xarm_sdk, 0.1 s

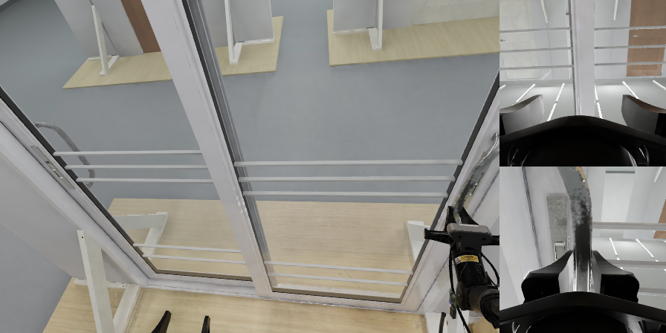R 546 -318 910, 100 -6 3, 6 100 -2, 22. L 188 301 971, 100 1 0, -1 100 3, 86. Camera 3 1 1683, 65 24 -72, 17 -97 -17
right.set_servo_cartesian([545.9, -317.9, 909.9, -37.6, 88.0, -41.2])
right.set_gripper_position(216)
left.set_servo_cartesian([188.1, 301.3, 970.9, 84.8, 88.1, 85.3])
left.set_gripper_position(850)

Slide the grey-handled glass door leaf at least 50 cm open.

right.set_servo_cartesian([545.1, -286.0, 915.1, -9.0, 86.6, -9.3])
right.set_gripper_position(0)
left.set_servo_cartesian([188.2, 301.3, 970.8, 85.1, 88.2, 85.7])
